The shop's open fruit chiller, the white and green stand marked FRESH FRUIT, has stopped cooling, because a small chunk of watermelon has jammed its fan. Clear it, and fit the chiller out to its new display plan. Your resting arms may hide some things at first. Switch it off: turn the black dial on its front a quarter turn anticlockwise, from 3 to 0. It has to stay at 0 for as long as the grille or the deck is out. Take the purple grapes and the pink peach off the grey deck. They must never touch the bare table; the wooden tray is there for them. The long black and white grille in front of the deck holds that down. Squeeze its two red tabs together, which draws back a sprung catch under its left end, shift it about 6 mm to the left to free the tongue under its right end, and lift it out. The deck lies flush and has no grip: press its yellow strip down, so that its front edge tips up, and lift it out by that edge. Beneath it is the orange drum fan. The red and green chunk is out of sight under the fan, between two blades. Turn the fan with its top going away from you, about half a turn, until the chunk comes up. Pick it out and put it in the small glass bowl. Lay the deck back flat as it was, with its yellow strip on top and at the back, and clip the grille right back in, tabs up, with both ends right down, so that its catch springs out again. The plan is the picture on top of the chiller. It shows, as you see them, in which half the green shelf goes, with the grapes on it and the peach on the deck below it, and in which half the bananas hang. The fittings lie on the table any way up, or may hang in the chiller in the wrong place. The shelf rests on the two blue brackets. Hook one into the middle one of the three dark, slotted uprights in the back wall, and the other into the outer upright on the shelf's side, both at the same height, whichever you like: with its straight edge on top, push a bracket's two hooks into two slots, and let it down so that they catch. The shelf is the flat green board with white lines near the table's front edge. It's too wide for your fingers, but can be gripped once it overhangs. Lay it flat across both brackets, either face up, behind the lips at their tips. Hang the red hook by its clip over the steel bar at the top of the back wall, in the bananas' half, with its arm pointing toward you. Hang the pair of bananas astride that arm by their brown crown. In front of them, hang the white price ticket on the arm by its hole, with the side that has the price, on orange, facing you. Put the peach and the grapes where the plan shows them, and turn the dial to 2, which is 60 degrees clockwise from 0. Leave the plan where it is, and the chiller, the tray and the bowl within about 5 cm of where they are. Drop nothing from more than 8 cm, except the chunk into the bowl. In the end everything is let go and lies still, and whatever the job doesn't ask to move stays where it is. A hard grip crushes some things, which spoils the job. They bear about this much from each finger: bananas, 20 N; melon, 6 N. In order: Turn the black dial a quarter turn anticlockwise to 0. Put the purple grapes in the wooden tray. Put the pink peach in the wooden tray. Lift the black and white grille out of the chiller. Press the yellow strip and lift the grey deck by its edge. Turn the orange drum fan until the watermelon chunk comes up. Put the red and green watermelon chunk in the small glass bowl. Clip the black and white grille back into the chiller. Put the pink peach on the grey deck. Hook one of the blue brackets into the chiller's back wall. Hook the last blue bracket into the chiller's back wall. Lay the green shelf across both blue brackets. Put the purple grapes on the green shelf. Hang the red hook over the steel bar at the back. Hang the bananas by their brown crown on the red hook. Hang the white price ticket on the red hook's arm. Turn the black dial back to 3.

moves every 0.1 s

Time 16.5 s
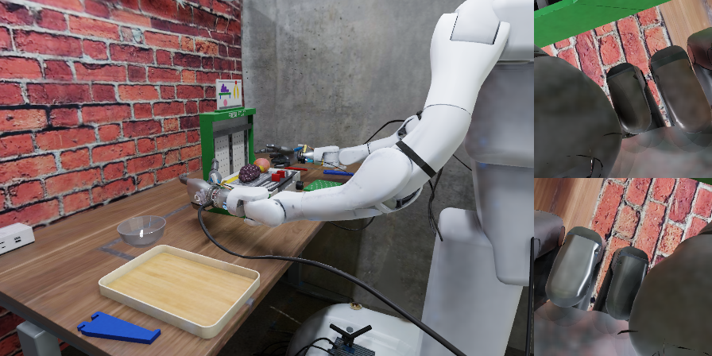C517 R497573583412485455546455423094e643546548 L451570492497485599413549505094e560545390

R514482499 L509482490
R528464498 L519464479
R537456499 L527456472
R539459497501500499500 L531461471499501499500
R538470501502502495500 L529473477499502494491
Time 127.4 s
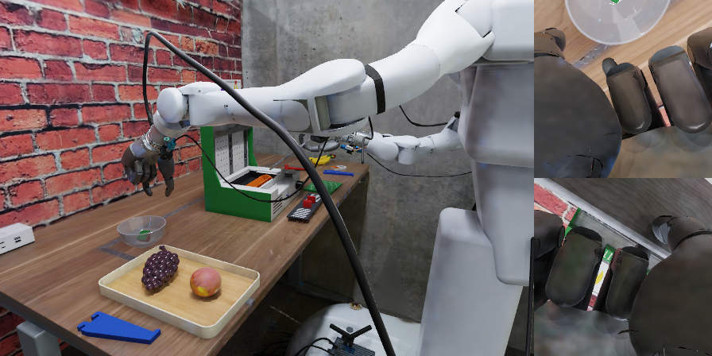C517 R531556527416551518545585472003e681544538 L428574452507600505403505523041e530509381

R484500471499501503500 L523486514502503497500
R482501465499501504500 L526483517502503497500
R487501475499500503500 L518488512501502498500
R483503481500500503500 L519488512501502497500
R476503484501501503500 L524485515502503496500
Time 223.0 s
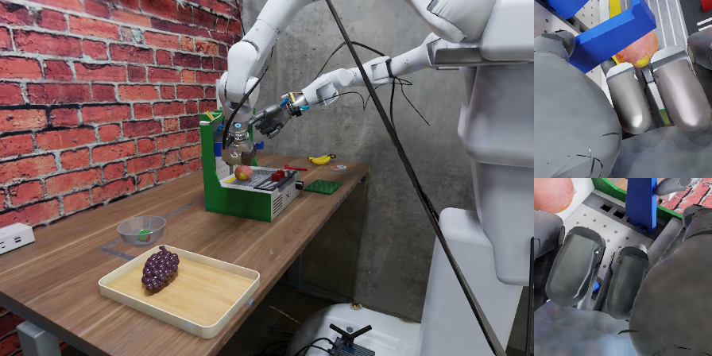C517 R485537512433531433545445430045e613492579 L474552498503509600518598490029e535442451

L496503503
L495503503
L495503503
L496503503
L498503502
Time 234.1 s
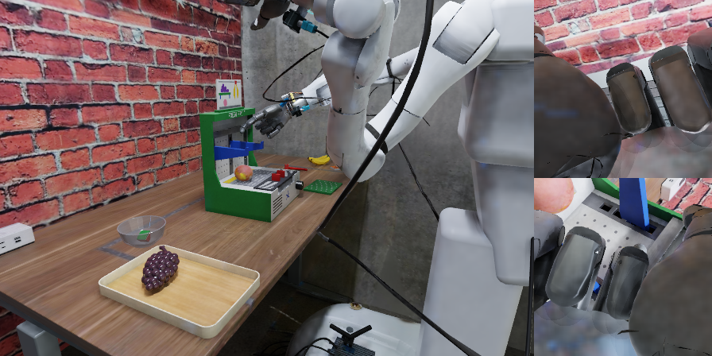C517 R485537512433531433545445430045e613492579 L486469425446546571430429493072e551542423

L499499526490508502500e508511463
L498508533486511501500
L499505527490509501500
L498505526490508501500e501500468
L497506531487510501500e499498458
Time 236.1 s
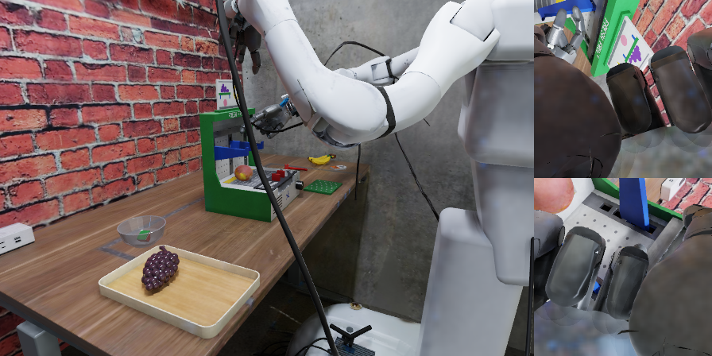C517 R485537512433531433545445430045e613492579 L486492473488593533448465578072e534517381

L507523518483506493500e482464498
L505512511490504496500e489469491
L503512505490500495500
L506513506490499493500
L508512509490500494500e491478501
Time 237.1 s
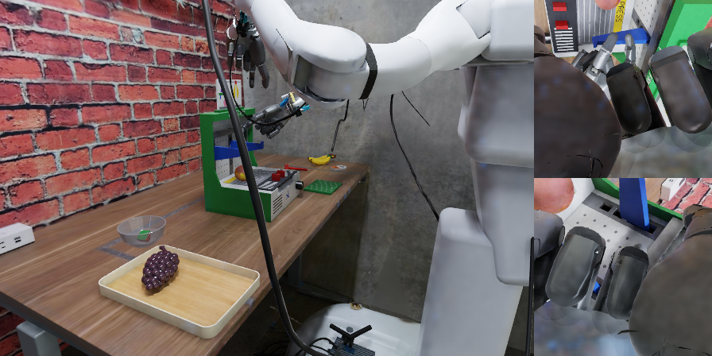C517 R485537512433531433545445430045e613492579 L492504481508600503449501586072e525498382

L503504501495500497500
L503504502495499497500
L503503503496500497500
L502501502e498488497
Le500489494
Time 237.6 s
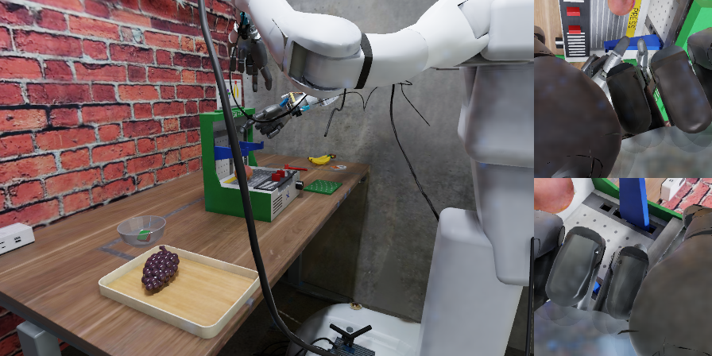C517 R485537512433531433545445430045e613493579 L494506482513599496450510586072e524494383

L497499498
hold
hold
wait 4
R513498506501502508500
R525497512502504516500
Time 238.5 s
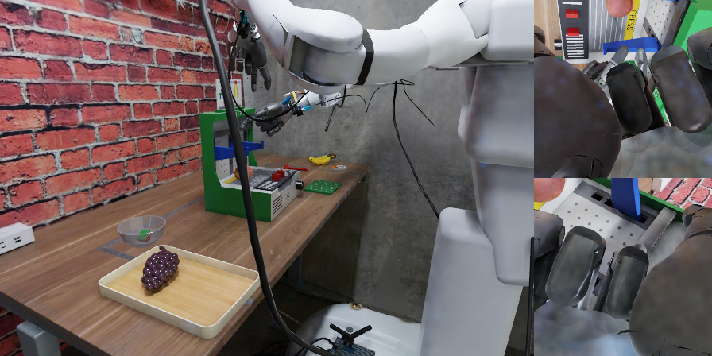C517 R487534514428525435548451428045e617495579 L494506482512599496450510586072e524492382

R535506513501504518509
R536509511501504517509
R537509512503504516505
R538508513505504516500e539528496
R524509507503503509500e526522496
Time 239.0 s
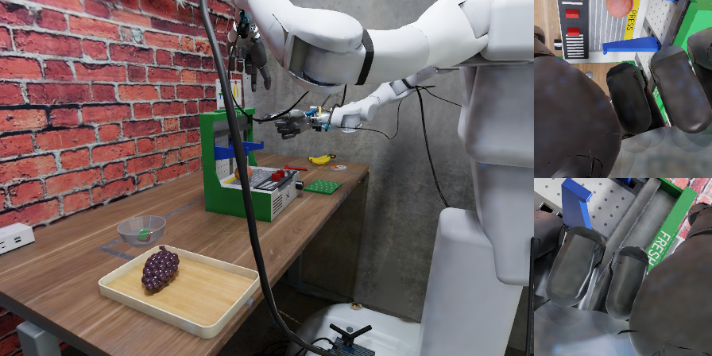C517 R501533520420506441556472422053e634506581 L494506482512599496450510586072e524492382

R523509509503503508500
R528500513506503514500
R523507512505503509500
R524512511506503507508e524514494
R529503514509503511508e533519491
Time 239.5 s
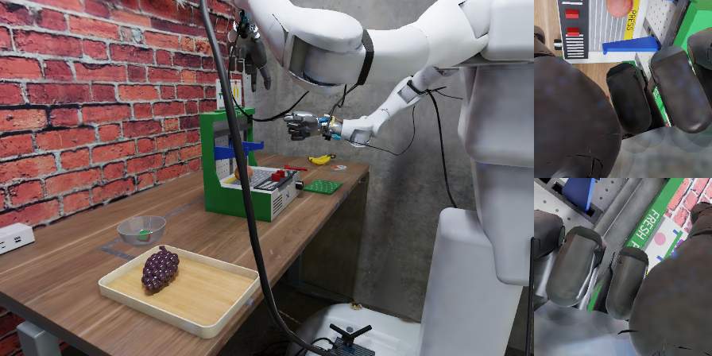C517 R514534525417495444556492417058e645512578 L494506482512599496450510586072e524492382

R523507513507503507500
R524508514508503506500
R529502516511503509500
R524507515509503506500
R525508515511503504507
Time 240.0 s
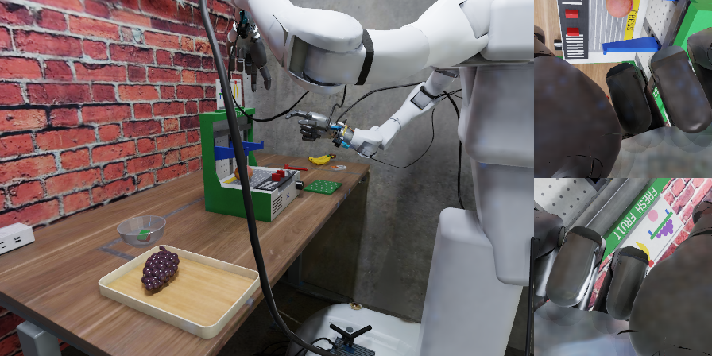C517 R526535531416493447552514416061e659517574 L494506482512599496450510586072e524492382

R530505517515503505507e535501490
R524506514511503503500
R525508515512502500500
R529506516517501500500
R521505512512501500500
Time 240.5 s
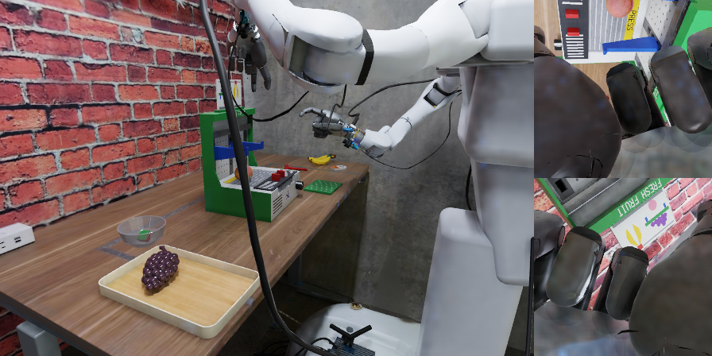C517 R539537538414502449549536421065e672512572 L494506482512599496450510586072e524492382

R521507511512501497508
R526506514516500495508e524471499
R528507515519499493500
R528509514519499492500
R526509511518498491500e536477485
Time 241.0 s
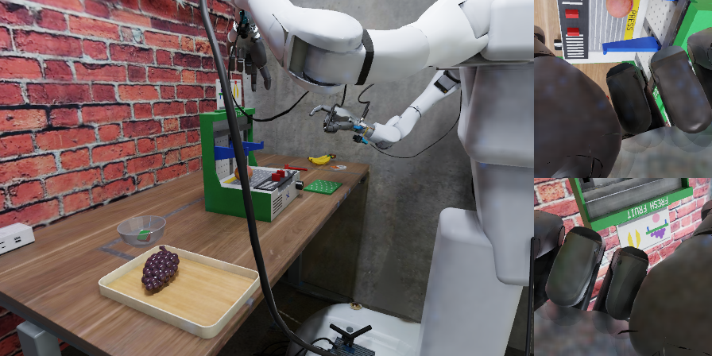C517 R550539544416523451553553433072e682499571 L494506482512599496450510586072e524492382

R527511512518498488500e556495470
R528510519521498485500e563499464
R530509525522499484500e558495465
R526506525520499486500
R520503517516497488500
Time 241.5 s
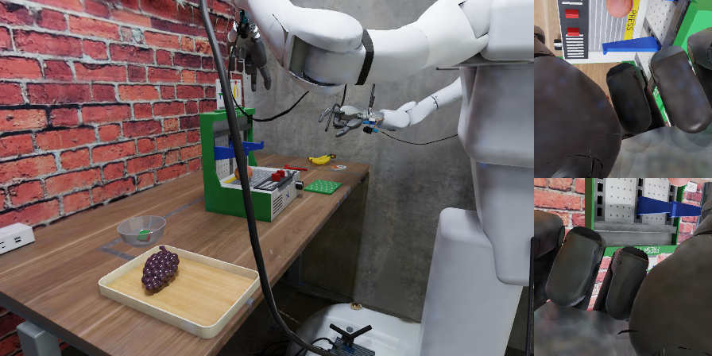C517 R560544550426553459567556452072e702497559 L494506482512599496450510586072e524492382

R517503511514496487500
R516503511514496486500
R515503510514495486500
R514503509513495486500
R513503509512494486500
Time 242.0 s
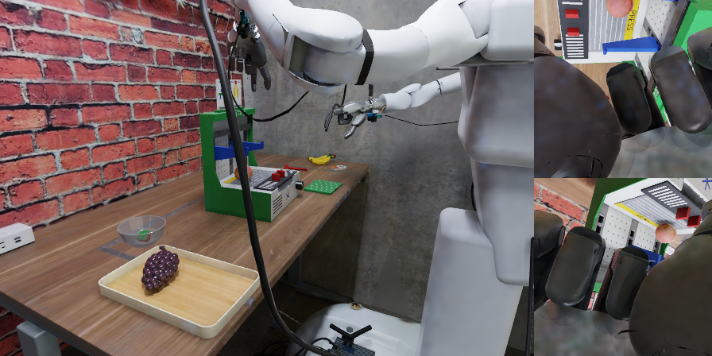C517 R568548555446578469584546470072e708490556 L494506482512599496450510586072e524492382

R512503508512494486500
R512503509512494485500e497494504
R512504508511494485500
R509501508510493485500
R507501507509493484500
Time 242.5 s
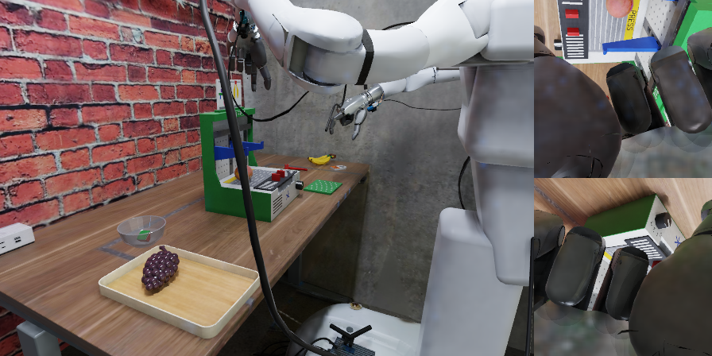C517 R576551560477596483597521488072e704486560 L494506482512599496450510586072e524492382

R507502508509493484500
R508504507508493483500
R507503507507493485500
R506502506506494488500
R505503505505496490500
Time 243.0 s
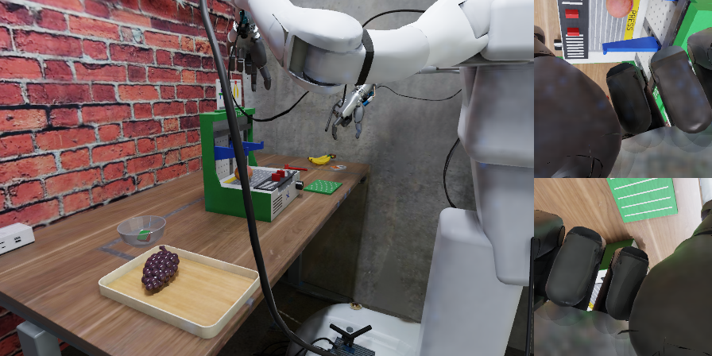C517 R580553563504600494600496500072e694482567 L494506482512599496450510586072e524492382

R502502502503498494500
R502502502503497494500
R504503504504497492500
R504502503504496491500e484502507
R504502503503496492500e485503507
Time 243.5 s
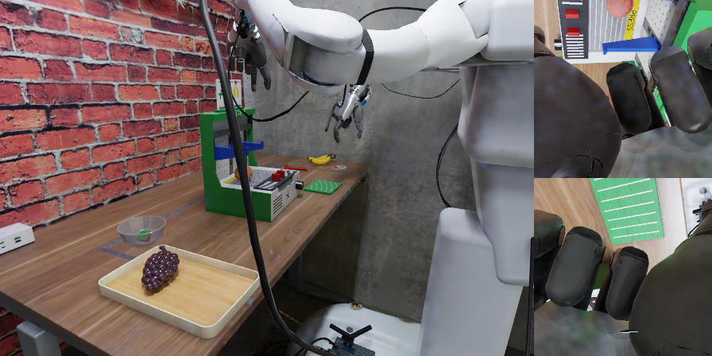C517 R582554565518598501598482505072e688481570 L494506482512599496450510586072e524492382

R501501502502498496500
hold
hold
hold
hold
R505503503503499507500
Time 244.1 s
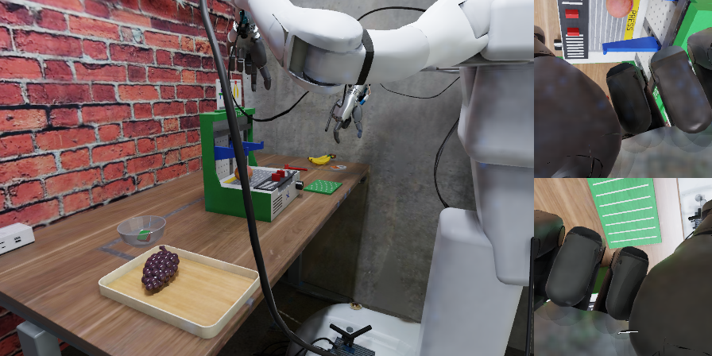C517 R583555566518598503598482506072e688482570 L494506482512599496450510586072e524492382

R510506507507499515500
R515509509507499517500
R515509507507498517500
R515511508507501517500
R515513508507503517500e542528454
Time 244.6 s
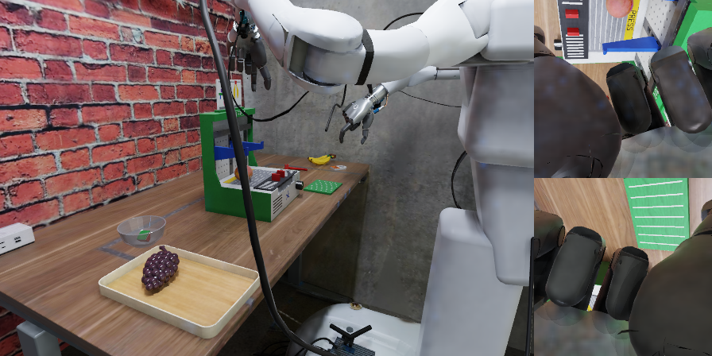C517 R589559571488598518599511506072e709490555 L494506482512599496450510586072e524492382

R515518508507505516500e537532448
R513522507507507516500
R510529506505511512500
R508535505502514508500
R504525501501510505500
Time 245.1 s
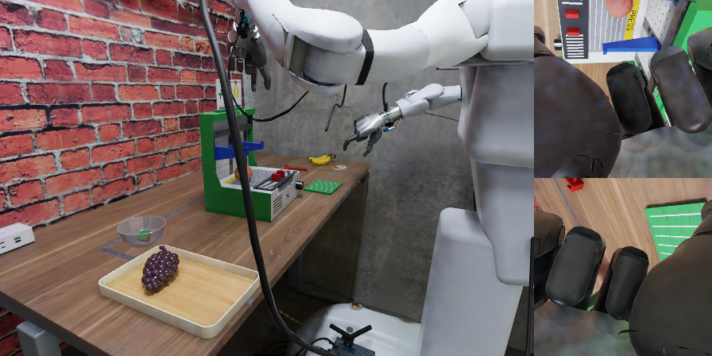C517 R594572576473591532595531492072e720503533 L494506482512599496450510586072e524492382

R497526500499510501500
R490529503498513498500
R490527501497511497500
R482524501495507494500
R476524504493506490500
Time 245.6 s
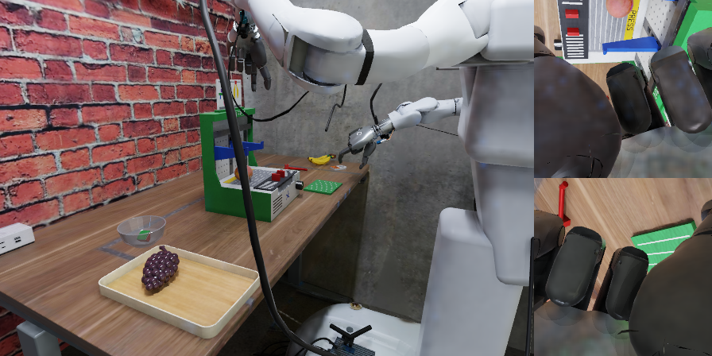C517 R590585578486594531594522474072e714513535 L494506482512599496450510586072e524492382

R476517505495504491500
R471511506494499490500
R467511507490496487500
R461504512490493488500
R461500515491491489500
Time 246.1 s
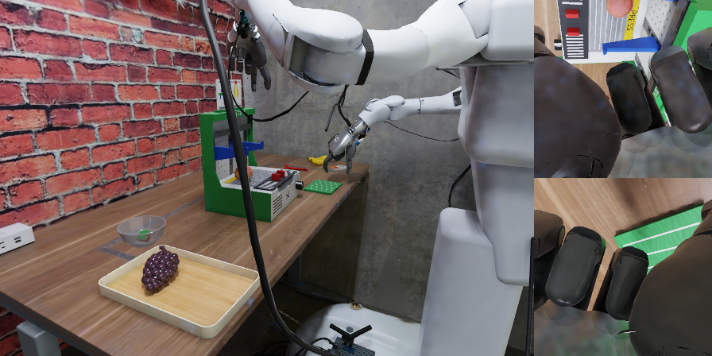C517 R575592580506599515597498477072e691517559 L494506482512599496450510586072e524492382

R465497515492488490500
R467494516492487491500
R470495516491487491500e438498528
R473496516492489492500e440512516
R476496509494493496500
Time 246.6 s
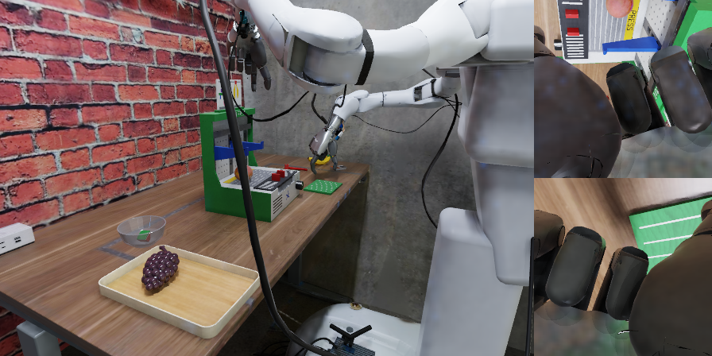C517 R563591585521598502598479500072e664514575 L494506482512599496450510586072e524492382

R484501505498497500500
R493508502
R499512500
R499510500
R499509500
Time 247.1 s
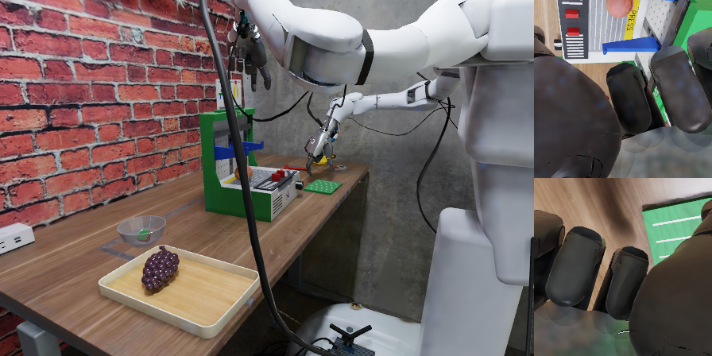C517 R560594586520598502598480502072e658516575 L494506482512599496450510586072e524492382

R499508500
R499508500
R499508500
R500505500
R500502500
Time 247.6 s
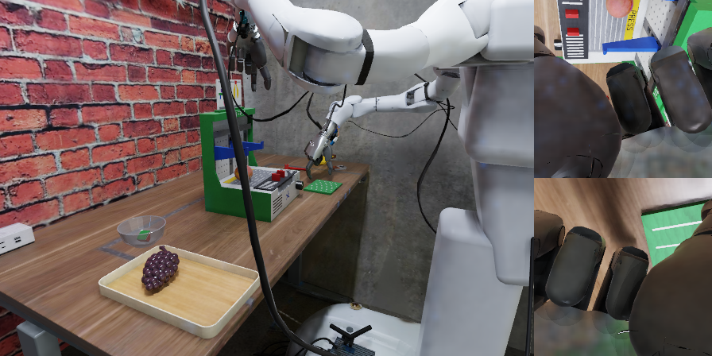C517 R560598586520598501598480502072e657517574 L494506482512599496450510586072e524492382

hold
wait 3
R500503500
R500506500
R501508499
R501507499
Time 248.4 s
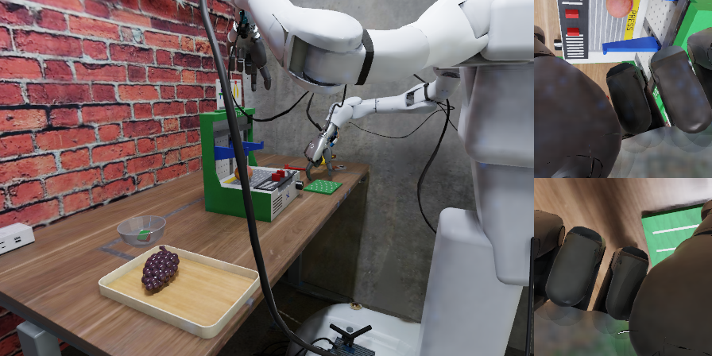C517 R560600586520598502598480502072e657518574 L494506482512599496450510586072e524492382

R501506499
R502505499
R502505499
R502505499
R502505499
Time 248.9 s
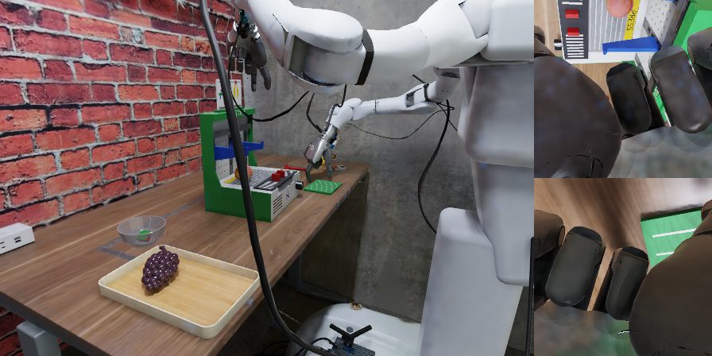C517 R559601586520598502598480502072e657519574 L494506482512599496450510586072e524492382

R502504499
R502504499
R502505499
R500500500
hold
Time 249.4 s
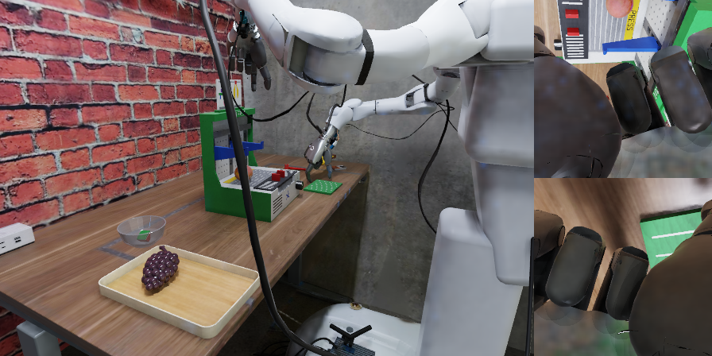C517 R560602586520598502598480502072e657519574 L494506482512599496450510586072e524492382

R501500500
hold
R503499498
R506499496
R511499494
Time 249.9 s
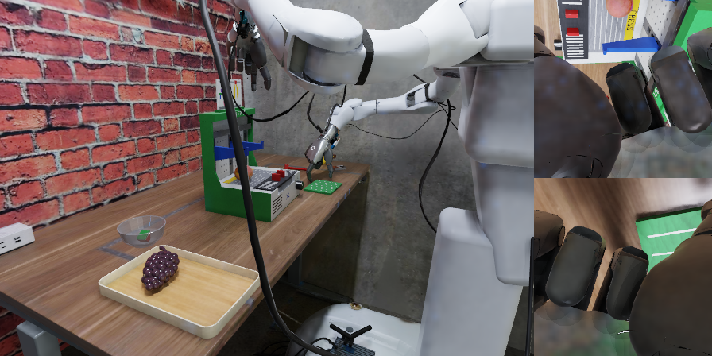C517 R561601585520598501598480502072e659518574 L494506482512599496450510586072e524492382

R514500493
R515501492
R516501491
R516501491
R516501491
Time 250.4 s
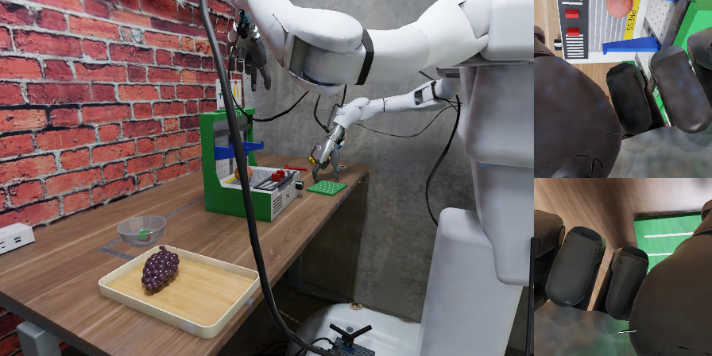C517 R566601582520598501598480502072e665516573 L494506482512599496450510586072e524492382

R517502491
R518503490
R518503490
R517502490e515504492
R516501491e515507491
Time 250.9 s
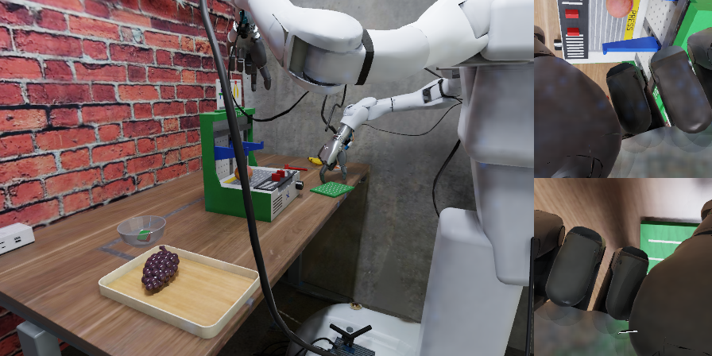C517 R574601578520598502598480502072e673513571 L494506482512599496450510586072e524492382

R515501491
R510500495
R504496498
R500490500
R498487501e500504498
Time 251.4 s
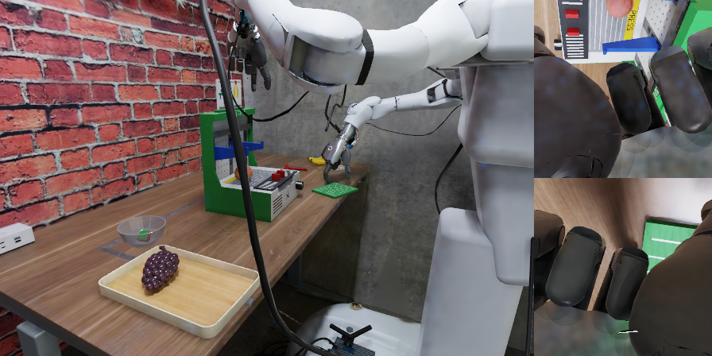C517 R577599576521598501598479502072e676513570 L494506482512599496450510586072e524492382

R498487502e500505498
R497491500
R497494501
R499498500
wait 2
R489498491500502500500
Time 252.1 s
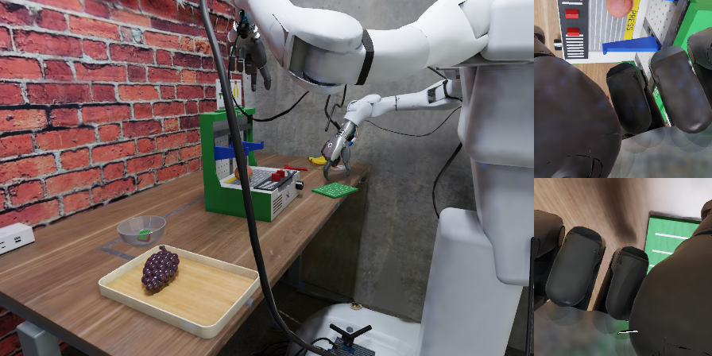C517 R577597577520598501598480502073e676514569 L494506482512599496450510586072e524492382

R480498484500503500500
R478498479499503501500
R482498483499503501500
R486499487
R492500492
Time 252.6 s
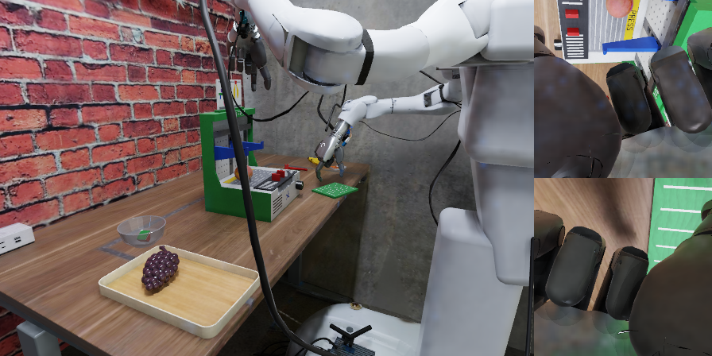C517 R568596569520598500598480497073e672519569 L494506482512599496450510586072e524492382

R494504495500501500500
R495507496
R496507494
R497506495500501500500
R497506496
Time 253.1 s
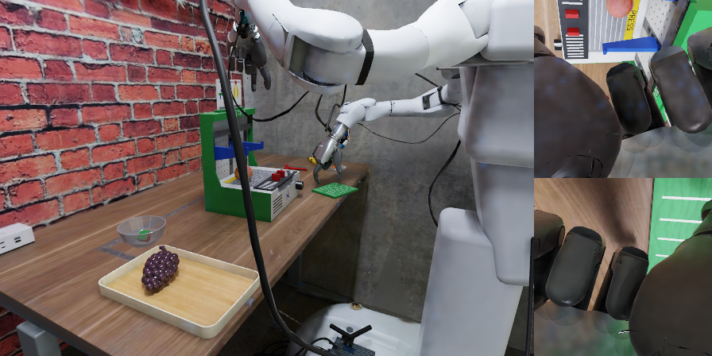C517 R565598567520598499598480495073e671522568 L494506482512599496450510586072e524492382

R497507495
R496506496500501499500
R498504498
hold
hold
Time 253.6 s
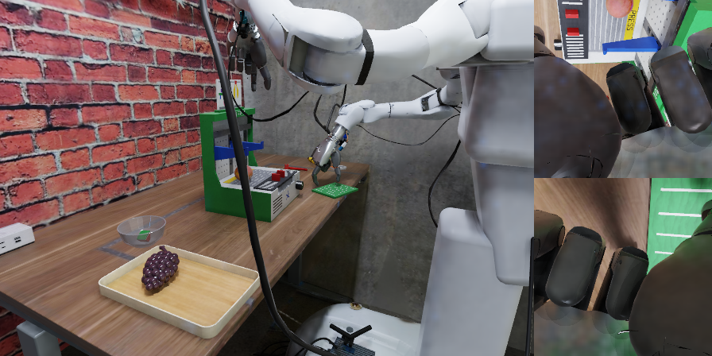C517 R564600566520598499598480494073e669523567 L494506482512599496450510586072e524492382

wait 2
R501503500
R501504500
R501505498
R502505497
R504504495
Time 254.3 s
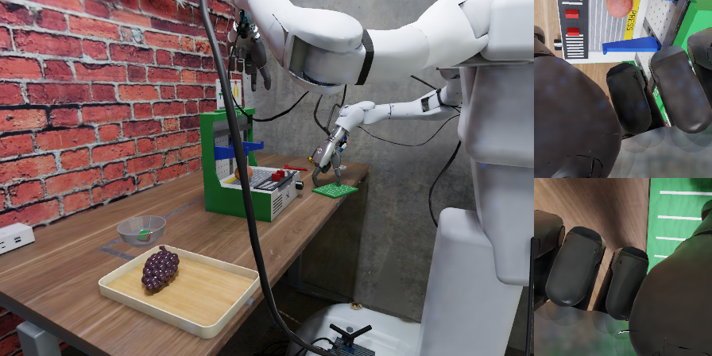C517 R564601566520598499598480494073e670524567 L494506482512599496450510586072e524492382

R506503494
R505501494
R505500495
R506500494
R506500495
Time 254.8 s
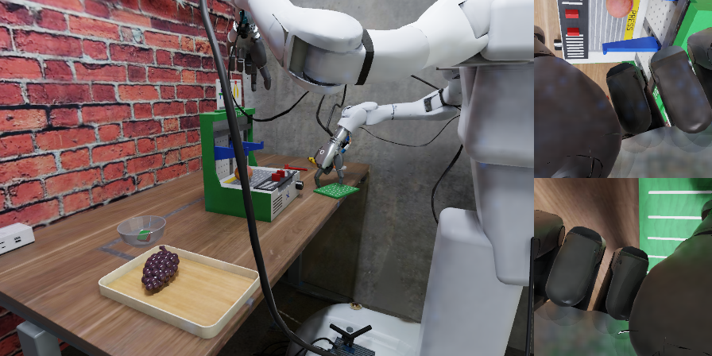C517 R567601563520598499598480494073e672524566 L494506482512599496450510586072e524492382

R506501494
R506501494
R506501494
R506500495
R506500494
